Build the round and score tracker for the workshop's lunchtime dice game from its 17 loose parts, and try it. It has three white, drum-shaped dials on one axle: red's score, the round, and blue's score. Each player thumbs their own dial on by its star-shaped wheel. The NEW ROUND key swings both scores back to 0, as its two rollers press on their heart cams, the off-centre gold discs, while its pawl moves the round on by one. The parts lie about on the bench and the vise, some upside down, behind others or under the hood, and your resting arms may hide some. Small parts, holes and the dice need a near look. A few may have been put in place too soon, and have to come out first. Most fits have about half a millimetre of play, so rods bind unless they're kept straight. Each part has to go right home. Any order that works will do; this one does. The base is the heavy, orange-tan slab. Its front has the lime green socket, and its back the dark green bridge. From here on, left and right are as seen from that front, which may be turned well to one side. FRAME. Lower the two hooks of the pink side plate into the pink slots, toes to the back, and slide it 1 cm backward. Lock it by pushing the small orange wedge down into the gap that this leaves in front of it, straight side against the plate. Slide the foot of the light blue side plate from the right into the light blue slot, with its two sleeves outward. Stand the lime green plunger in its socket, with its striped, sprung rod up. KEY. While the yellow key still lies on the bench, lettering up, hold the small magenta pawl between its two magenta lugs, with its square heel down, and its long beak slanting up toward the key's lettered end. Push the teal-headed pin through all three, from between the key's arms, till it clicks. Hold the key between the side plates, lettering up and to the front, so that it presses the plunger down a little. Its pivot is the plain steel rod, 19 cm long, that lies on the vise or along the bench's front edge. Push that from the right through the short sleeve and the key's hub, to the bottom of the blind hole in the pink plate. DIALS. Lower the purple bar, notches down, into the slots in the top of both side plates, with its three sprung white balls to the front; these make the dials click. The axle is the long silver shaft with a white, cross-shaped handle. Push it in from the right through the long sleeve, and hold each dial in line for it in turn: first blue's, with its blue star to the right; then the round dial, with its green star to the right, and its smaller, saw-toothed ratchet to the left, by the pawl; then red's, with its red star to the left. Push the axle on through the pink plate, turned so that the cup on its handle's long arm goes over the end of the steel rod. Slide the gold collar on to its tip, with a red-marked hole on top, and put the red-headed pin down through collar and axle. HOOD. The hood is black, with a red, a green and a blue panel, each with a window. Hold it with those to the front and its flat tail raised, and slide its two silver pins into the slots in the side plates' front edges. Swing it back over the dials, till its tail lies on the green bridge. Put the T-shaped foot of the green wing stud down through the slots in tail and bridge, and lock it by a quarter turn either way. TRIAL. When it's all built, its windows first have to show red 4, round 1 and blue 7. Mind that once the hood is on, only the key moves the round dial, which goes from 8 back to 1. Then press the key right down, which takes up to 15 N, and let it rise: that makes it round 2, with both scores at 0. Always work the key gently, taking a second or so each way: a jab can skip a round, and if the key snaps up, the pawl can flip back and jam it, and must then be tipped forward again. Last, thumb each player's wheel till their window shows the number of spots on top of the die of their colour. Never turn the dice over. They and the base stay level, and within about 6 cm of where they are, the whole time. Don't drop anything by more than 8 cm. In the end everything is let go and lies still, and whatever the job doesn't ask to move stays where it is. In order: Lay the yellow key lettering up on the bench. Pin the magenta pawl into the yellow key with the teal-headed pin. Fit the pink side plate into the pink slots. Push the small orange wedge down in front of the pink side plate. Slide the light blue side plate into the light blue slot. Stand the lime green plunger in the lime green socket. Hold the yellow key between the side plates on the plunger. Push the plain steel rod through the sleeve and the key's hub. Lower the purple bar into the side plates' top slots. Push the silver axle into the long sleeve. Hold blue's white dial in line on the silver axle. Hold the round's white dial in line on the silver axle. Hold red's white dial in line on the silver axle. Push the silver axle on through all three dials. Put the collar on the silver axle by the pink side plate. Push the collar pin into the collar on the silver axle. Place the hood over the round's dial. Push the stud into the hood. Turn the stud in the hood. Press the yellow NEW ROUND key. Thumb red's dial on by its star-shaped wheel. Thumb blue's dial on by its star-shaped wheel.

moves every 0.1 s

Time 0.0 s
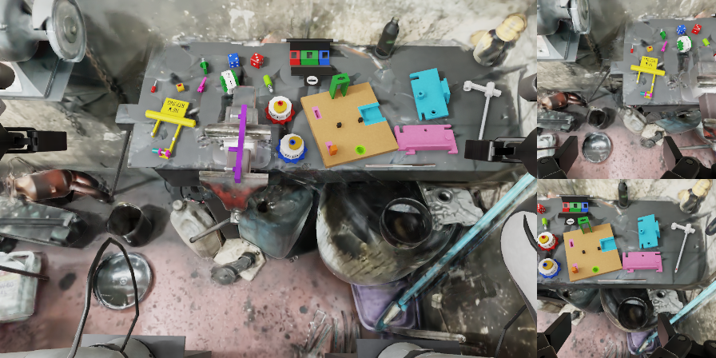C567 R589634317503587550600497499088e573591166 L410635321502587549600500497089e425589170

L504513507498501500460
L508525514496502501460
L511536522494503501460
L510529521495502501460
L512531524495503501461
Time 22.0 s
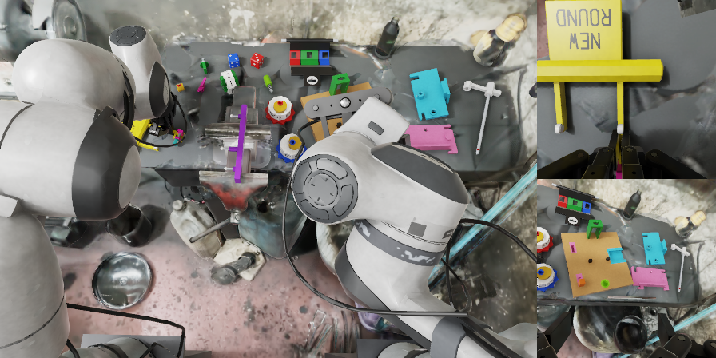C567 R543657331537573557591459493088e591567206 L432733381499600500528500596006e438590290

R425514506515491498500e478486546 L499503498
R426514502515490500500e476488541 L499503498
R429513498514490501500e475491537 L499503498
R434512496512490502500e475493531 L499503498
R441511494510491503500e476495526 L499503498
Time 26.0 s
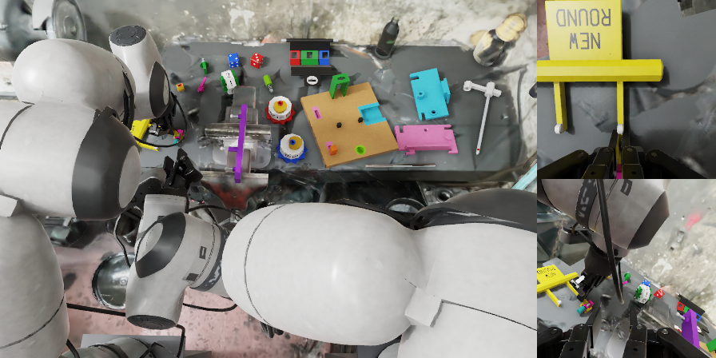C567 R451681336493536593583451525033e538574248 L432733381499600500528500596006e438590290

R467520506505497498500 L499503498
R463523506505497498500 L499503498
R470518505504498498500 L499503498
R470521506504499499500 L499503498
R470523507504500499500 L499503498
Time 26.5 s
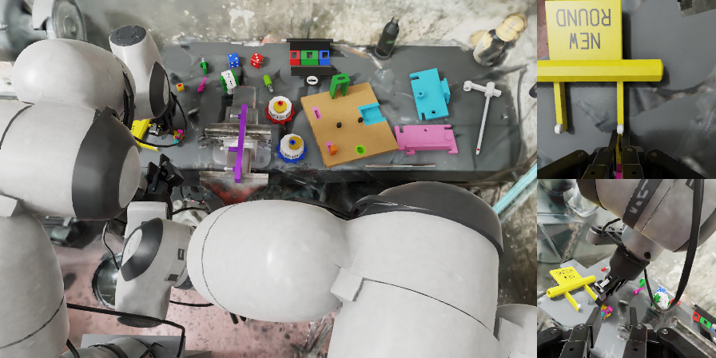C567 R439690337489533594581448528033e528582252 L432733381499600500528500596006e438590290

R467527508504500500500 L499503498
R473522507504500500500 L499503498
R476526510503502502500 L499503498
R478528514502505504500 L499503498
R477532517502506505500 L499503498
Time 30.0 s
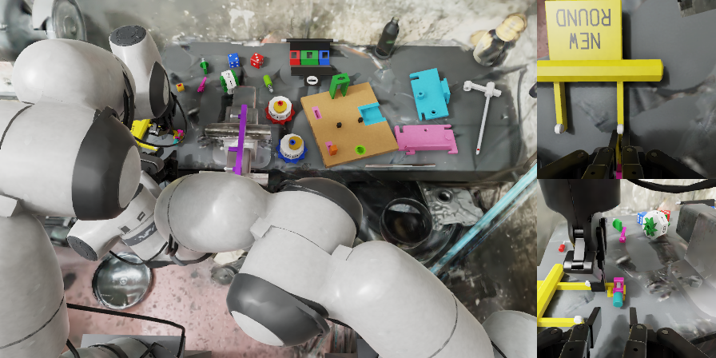C567 R435724361526550583596499471033e510620271 L432733381499600500528500596006e438590290

L499503498
L499503498
L499503498
R501502504 L499503498
R502504508 L499503498
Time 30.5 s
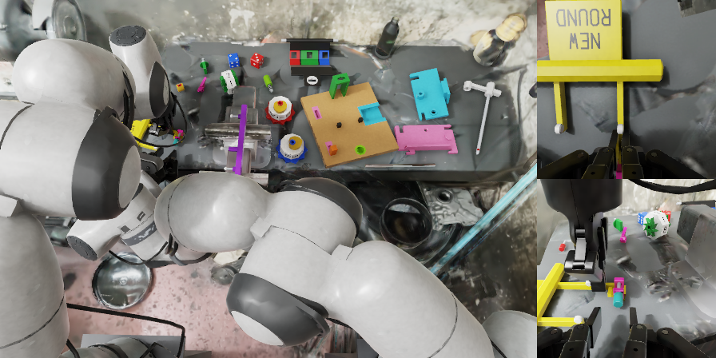C567 R435724361526550583596498471033e510620271 L432733381499600500528500596006e438590290

R503507512500499500500 L499503498
R504508515 L499503498
R503509516 L499503498
R501509516501497501500 L499503498
R497507513501496501500 L499503498
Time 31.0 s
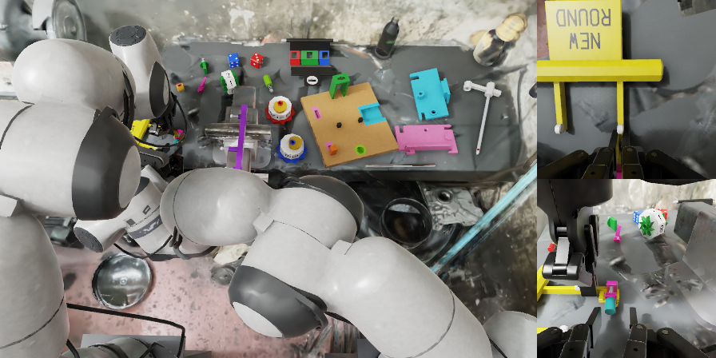C567 R438726365528550582595497469033e511622273 L432733381499600500528500596006e438590290

R495506512501496501500 L499503498
R494505512501496501500 L499503498
R494504512501496501500 L499503498
R494505513501495502500 L499503498
R495505513501495502500 L499503498
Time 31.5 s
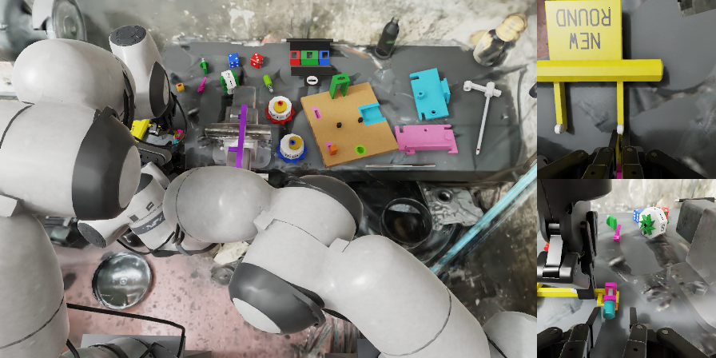C567 R439728367528550582595496469033e511624274 L432733381499600500528500596006e438590290

R495505513501496502500 L499503498
R495504510501496501500 L499503498
R493502508502496501500 L499503498
R492501506502496501500 L499503498
R492501505502495501500 L499503498
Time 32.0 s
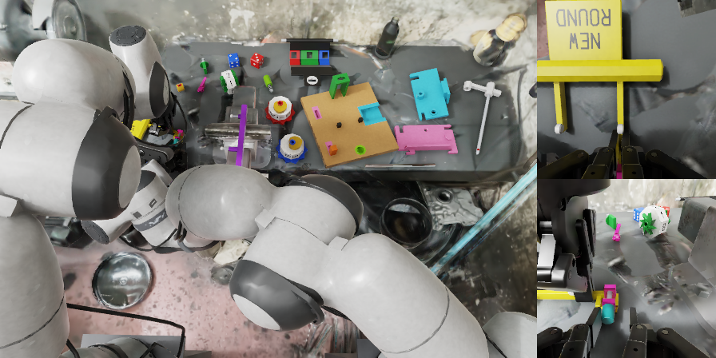C567 R440729369528550582595496469033e511625275 L432733381499600500528500596006e438590290

R493500505502495501500 L499503498
R493500504501496501500 L499503498
R495500503501497501500 L499503498
R496500502 L499503498
R497499501 L499503498
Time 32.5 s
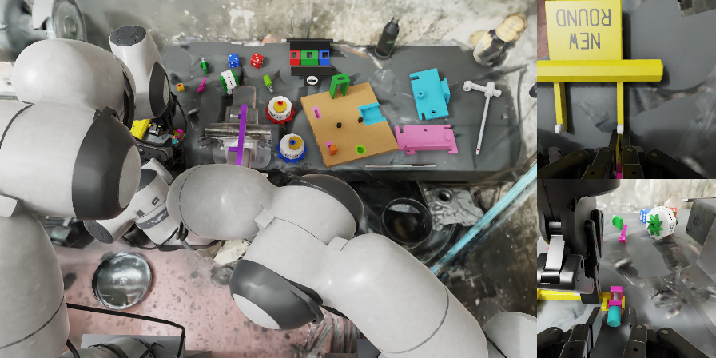C567 R438729370525550583596497473033e511625275 L432733381499600500528500596006e438590290

L499503498
L499503498
L499503498
L499503498
R501500500500500501467 L499503498
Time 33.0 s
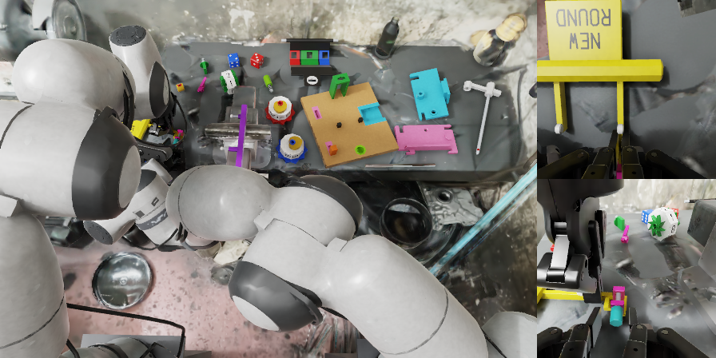C567 R438729370525549583596497473032e511626275 L432733381499600500528500596006e438590290

R501500500500500501467 L499503498
R501500500500500501470 L499503498
R501500499500500501480 L499503498
R501500499500500501487 L500503497
R501500499500500500488 L500503497
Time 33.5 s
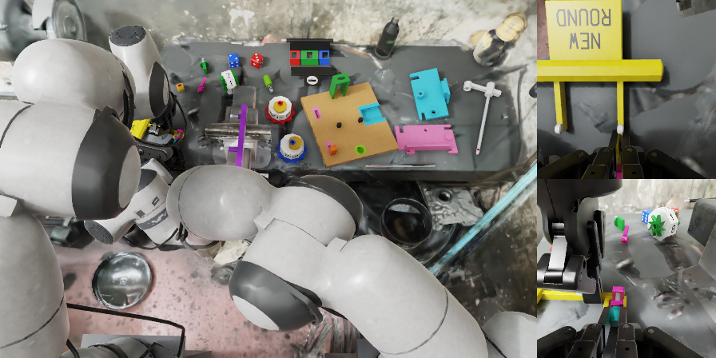C567 R438729371525549584596498473013e511625275 L432733381499600500528500596006e438590290

R501500499500500500488 L500503497
L500503497
L500503497
L500503497
L500503497
L500503497
L500503497
L500503497
L500503497
L500503497
L500503497
L500503497
L500503497
L500503497
L500503497
L500503497
L500503497
L500503497
L500503497
R501500497 L500503497
R500500495 L500503497
R499500493 L500503497
R499500491 L500503497
R499500490 L500503497
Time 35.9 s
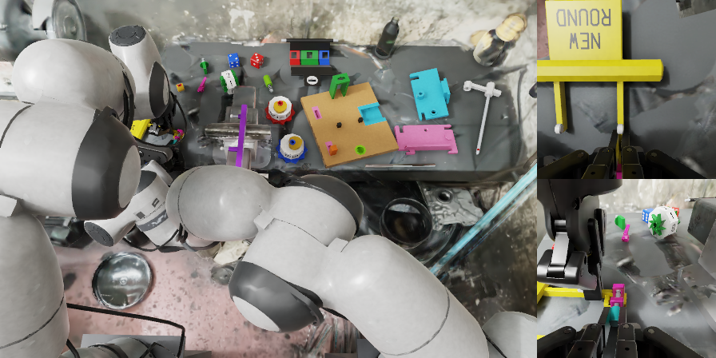C567 R437729369524550584596498474013e511625274 L432733381499600500528500596006e438590290

R499500491 L500503497
R499500491 L500503497
R499500491 L500503497
R499500491 L500503497
R499500491 L500503497
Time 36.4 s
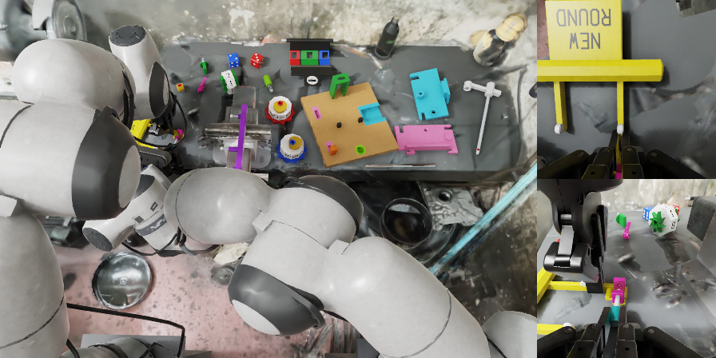C567 R436729366523550584597498474013e511624273 L432733381499600500528500596006e438590290

R499500493 L500503497
R500500495 L500503497
R500500496 L500503497
R500500497 L500503497
R500500497 L500503497
R500500497 L500503497
R501500498 L500503497
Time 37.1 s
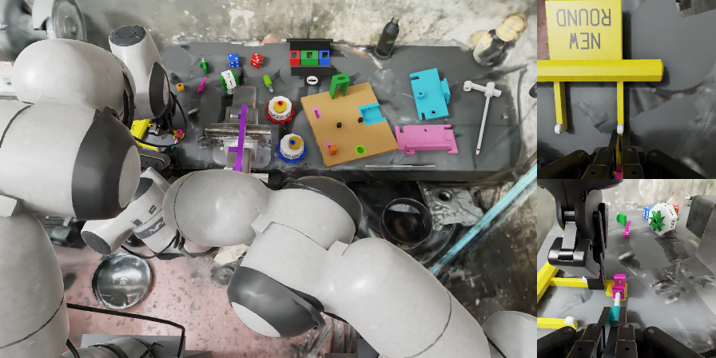C567 R436729365523550584597498474013e510623273 L432733381499600500528500596006e438590290

L500503497
L500503497
R501500502 L500503497
R501500503 L500503497
R501500504 L500503497
R501500504 L500503497
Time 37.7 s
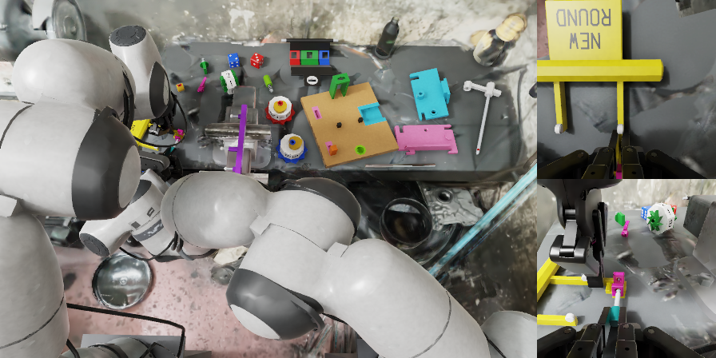C567 R436729364524550583596498473013e510623272 L432733381499600501528500596006e438590290

R500500504 L499503497
R500500504 L499503497
R500500503 L499503497
R500500503 L498503496
R500500502 L498503496
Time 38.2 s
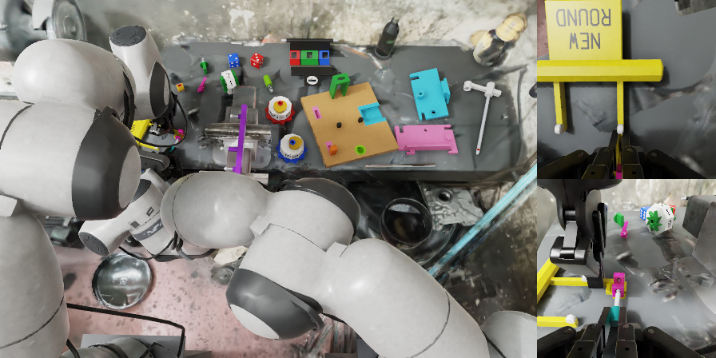C567 R436729365525549583596498473013e510624273 L433733381500600501528499596006e438590290

L498503496
L498503496
L498503496
L499501498
L500500500500500500494
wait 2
L499500499500500500516
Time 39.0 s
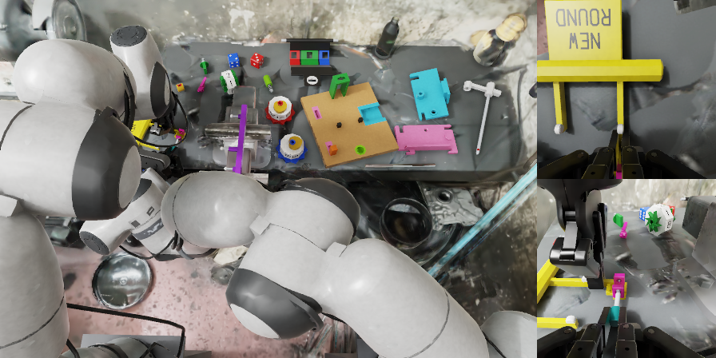C567 R437729365525549583596498472013e510624273 L433733381500600501528499596007e438590290

L498500499500500500516
L498500499500500500516
R498500499 L499498499500500500513
R497500498 L499497499
R497500498 L500497499
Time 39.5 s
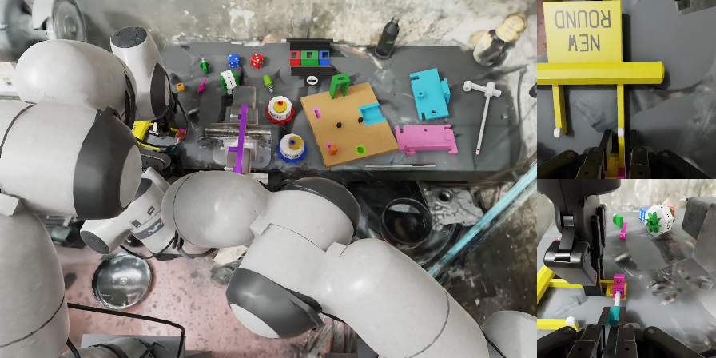C567 R437729365525549584596498473013e510624273 L433733381500600501528499596023e438591290

R497500498 L500497499
R497500498 L500497499
R497500498 L500497499
R497500498 L500497499
R498500499 L500497499
L500497499
L500495499
L500493499
L500482499
L500470498
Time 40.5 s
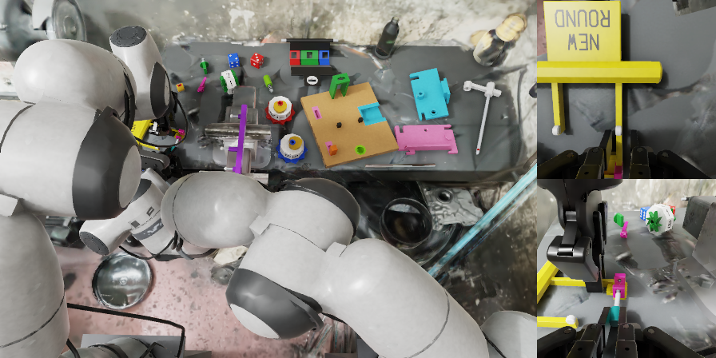C567 R437729365525549583596498473013e510624273 L433732382500600502528498596023e438590289

L500451497
L499435495
L499446493
L499463491
L499484489498499502500
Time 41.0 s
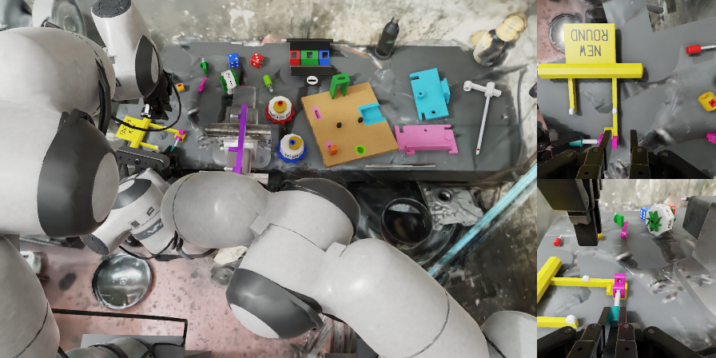C567 R437729365525549583596498473013e510624273 L433715383502600503529497596023e436583283

L498497489497499503500
L499502492498499503500
L500500497
hold
L499497502
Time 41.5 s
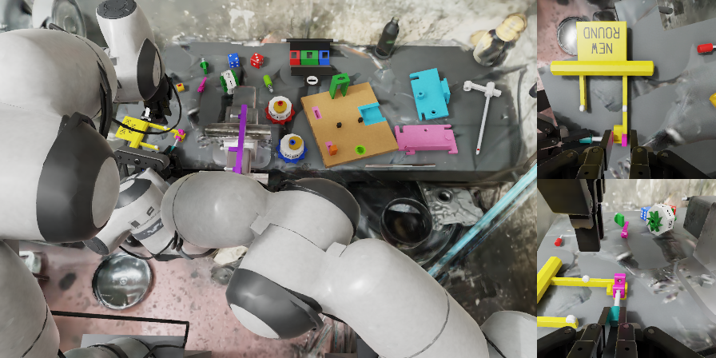C567 R436729365525549583596498473013e510624273 L433716380499600501528499596023e437582282

L498498502
L499498502
L500498502
L501499501
hold
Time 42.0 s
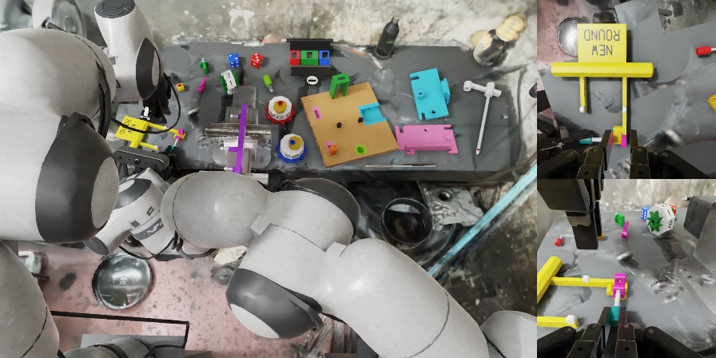C567 R436729365525549584596498473013e510624273 L432715381499600501528499596023e437582281

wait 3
L504499506500508500505
L507498512500516500505
L510498518500523500500
L511499522500526499500
L510502525500527499500
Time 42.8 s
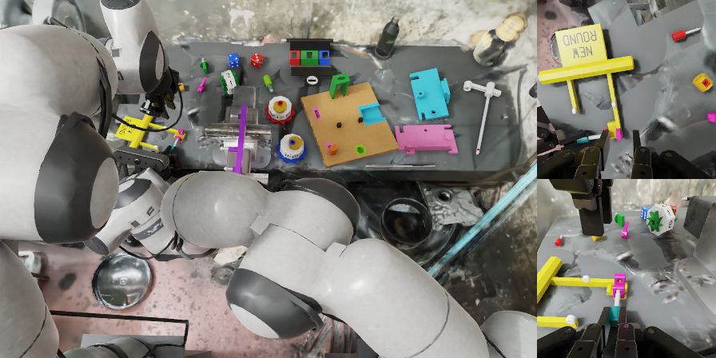C567 R436729365525549584596498473013e510624273 L436712384499600502547499588028e436582282

L508506527499528500500
L508508527499528500500
L509509528499529500500
L510510528499529499500
L510510528499529499500
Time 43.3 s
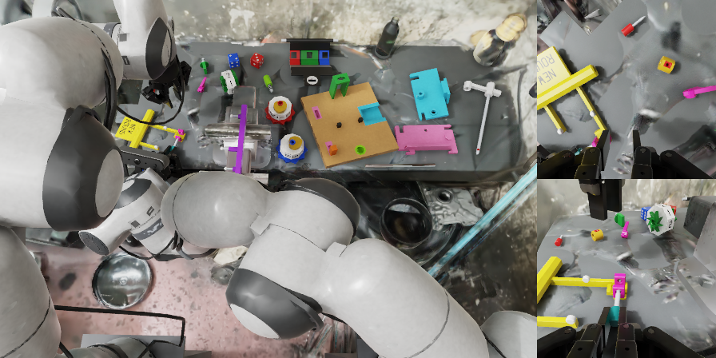C567 R436729365525549584596498473013e510624273 L439711391499600501574500567028e436586286

L510511529499528499500
L511511529499528499500
L511512529499528499500
L512512528499529499500
L512513528500529499500
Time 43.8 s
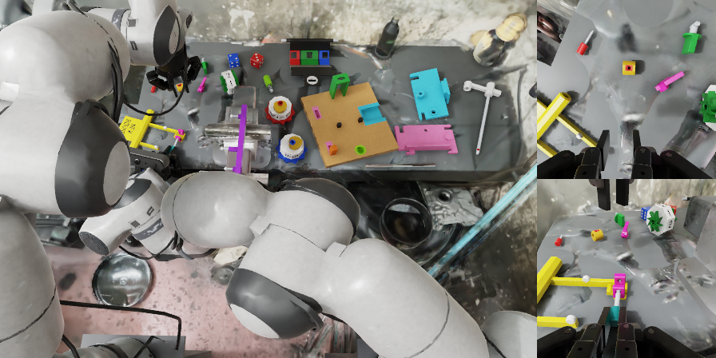C567 R436729365525549584596498473013e510624273 L443711399499600501592501538028e435591291

L512513528499529499500
L512514528499529499500
L512514528499529499500
L512515528499528498500
L512516528499528498500
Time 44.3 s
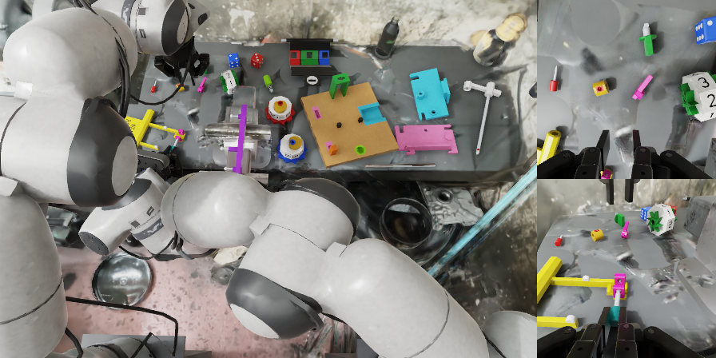C567 R436729365525549584596498473013e510624273 L447712407499600501600501504028e435597296

L512517528499528498500
L513517528499529498500
L513517527499527498500
L512517525499524498500
L511517522499521498500
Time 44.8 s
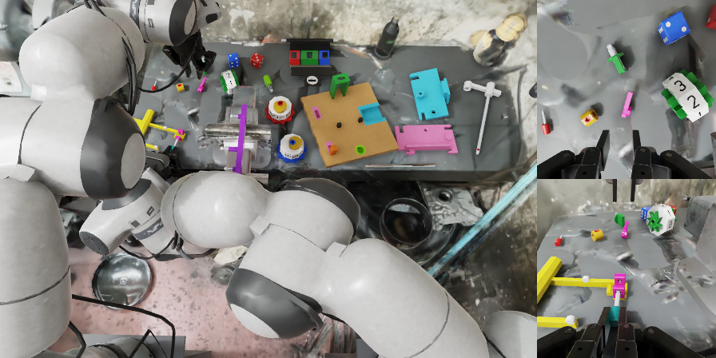C567 R436729365525549584596498473013e510624273 L451713414499600501596502473028e435605301

L508516516499515498500
L507515514499513498500
L507515513499512498500
L507514513499513498500
L508515513499513498500
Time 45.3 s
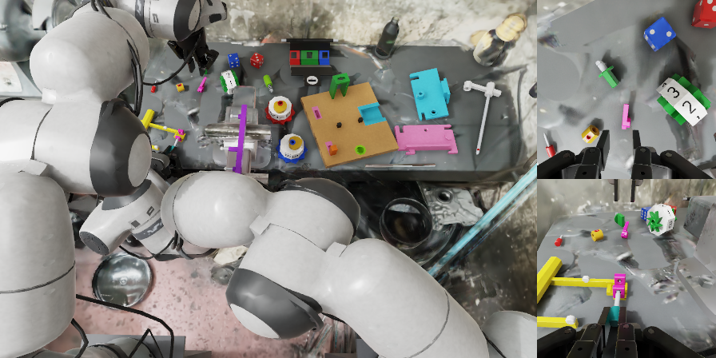C567 R436729365525549584596498473013e510624273 L452714418498600501591502459028e435610303

L508515512499513497500
L507515509499509497500
L505514507499506497500
L504513505499504498500
L504512503499503498500
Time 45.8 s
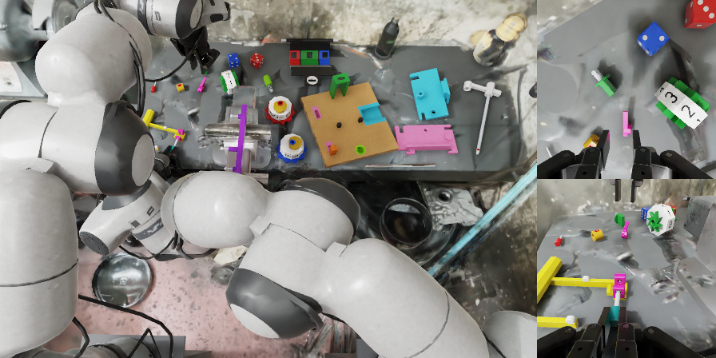C567 R436729365525549584596498473013e510624273 L453715420498600501588502453028e435613305

L504512503499503498500
L504512502499503497500
L503512502499502498500
L502509502
L502504501
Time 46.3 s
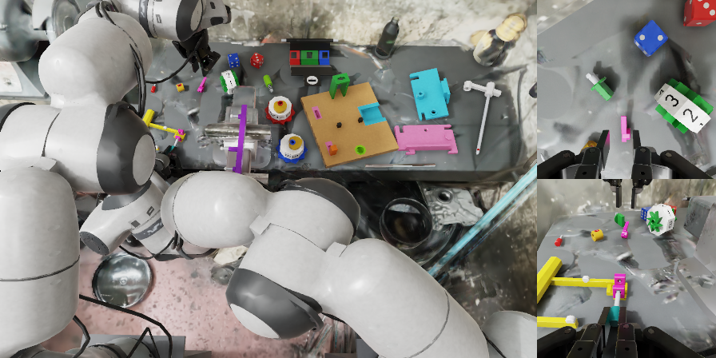C567 R436729365525549584596498473013e510624273 L454718420500600500587500451028e434615306

L502500501
L502497500
L501497499
L500498498
L500500498
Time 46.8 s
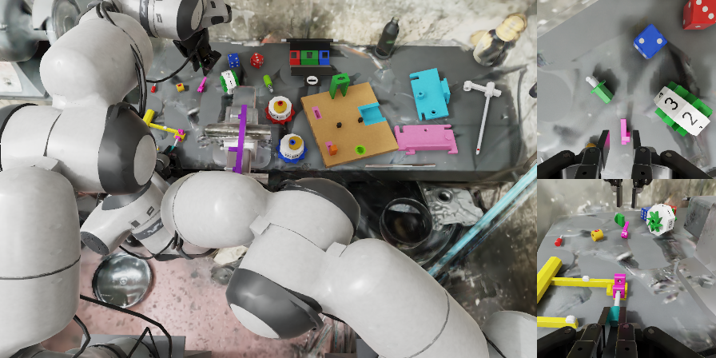C567 R436729365524549584596498473013e510624273 L454718421500600501587500450028e434616306

L500500498
L500500498
L500500498
L500500498
L500500498
L500500498
L500500498
L500500498
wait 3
L500498499
L500498500
L500503500
L500508500
L500513500
L500516501
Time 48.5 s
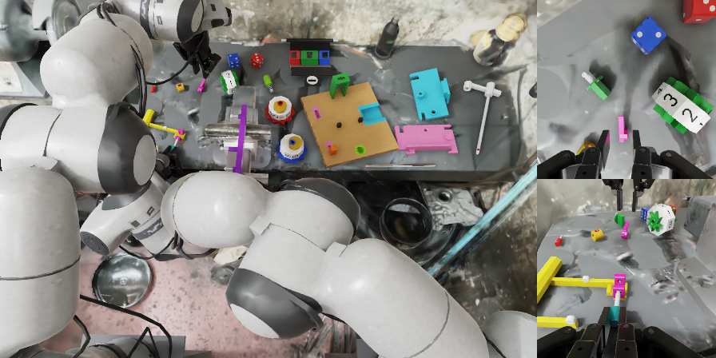C567 R436729365524549584596498473013e510624273 L454720419500600499587499450028e434616306

L500518503
L500519506
L500517508
L500517509
L500517510
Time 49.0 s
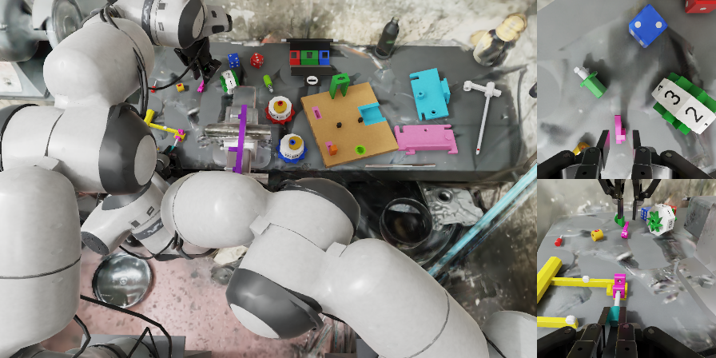C567 R436729365524549584596498473013e510624273 L454724418500600498587499450028e434617306

L500516510
L500516510
L500516510
L500516510
L500514511
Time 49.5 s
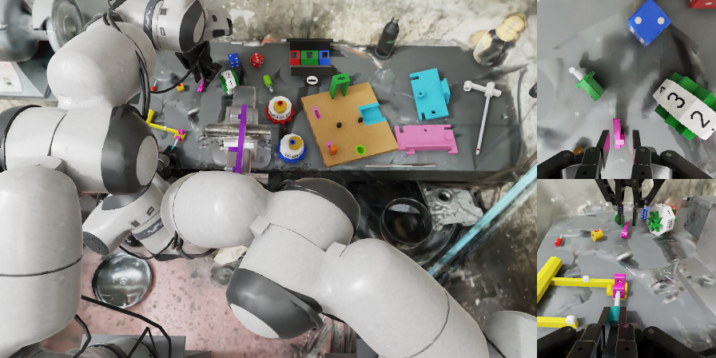C567 R436729365524549584596498473013e510624273 L454727418500600498587499450028e434618307

L500511511
L500509511
L500507511
L500507511
L500507511
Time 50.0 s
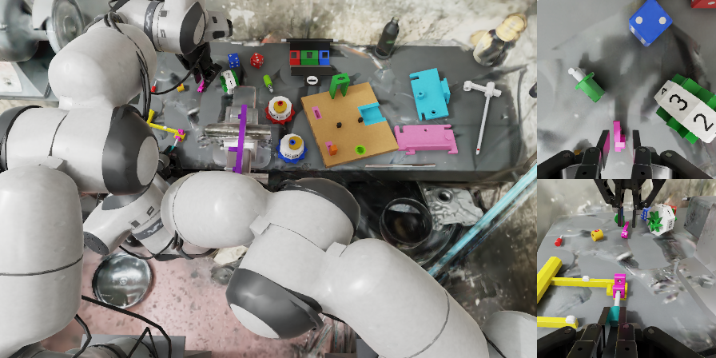C567 R436729365524549584596498473013e510624273 L454728418500600499587499450028e434619307

L500507510
L501505508
L501503506
L501501504
L501499502
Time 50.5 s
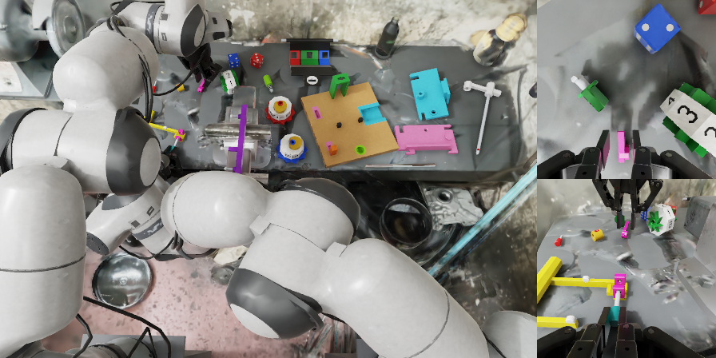C567 R436729365524549584596498473013e510624273 L454730420500600501587500451028e434621308

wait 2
L500499498
L500500497
L500500497
L500500497
L499500497
L499500498
L499500498
L499500497
L500500497
L500500497
L500499498
L500499498
hold
L500499499499500500473
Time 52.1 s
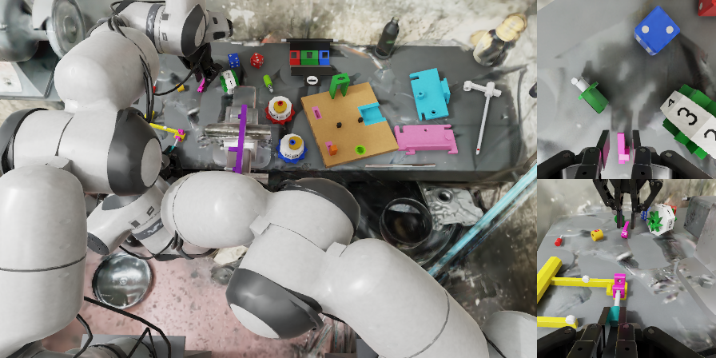C567 R436729365525549584596498473013e510624273 L454730421500600501587500451026e435622308

L500498499499500500473
L500498499500500500476
L500498500500501500486
L500498500500501500494
L500498500500501500494
L500498500500501500494
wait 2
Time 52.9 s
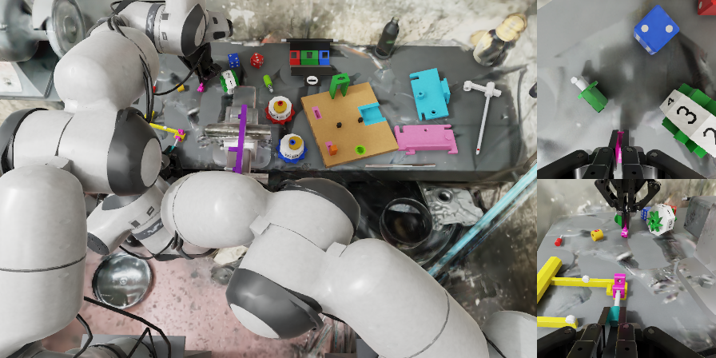C567 R436729365525549584596498473013e510624273 L454729420500600500587500450007e435621308

hold
hold
L500496499
L500492500
L500482500
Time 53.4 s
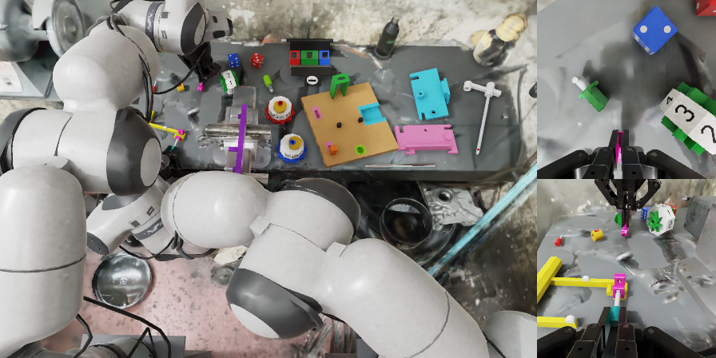C567 R436729365524549584596498473013e510624273 L454728420500600500587500450007e435621308

L500474500
L500467500
L500464499
L500475498
L500487498
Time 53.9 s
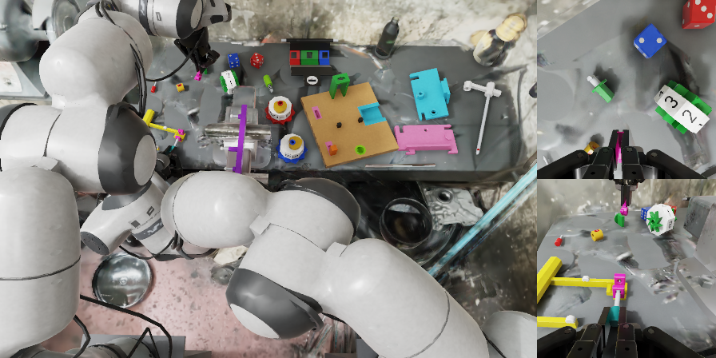C567 R436729365524549584596498473013e510624273 L454716421500600501586500450007e434616306

L501498497
L501504497
L501505497
L501504499
L501502500
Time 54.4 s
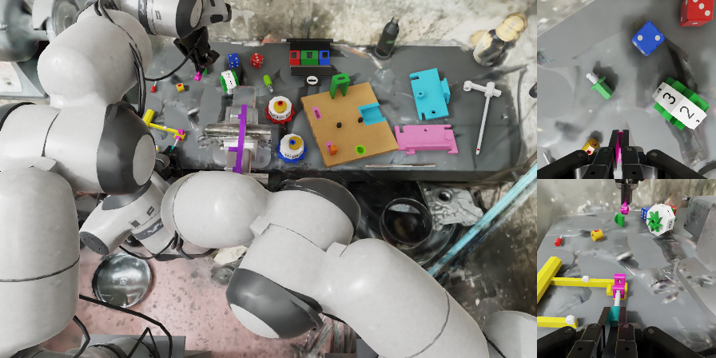C567 R436729365524549584596498473013e510624273 L454717420500600500586500450007e434615306

hold
hold
hold
hold
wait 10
L497501493501492500494
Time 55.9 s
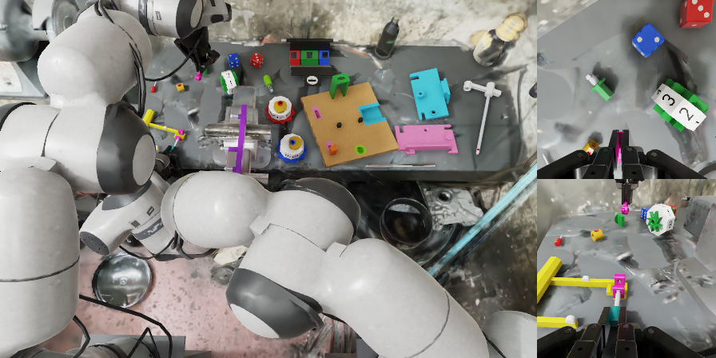C567 R436729365524549584596498473013e510624273 L454717420500600501587500450007e434614305

L495501486503485501494
L493501479504478502494
L490499473504475503494
L487496470504474504494
L487495469504473504494
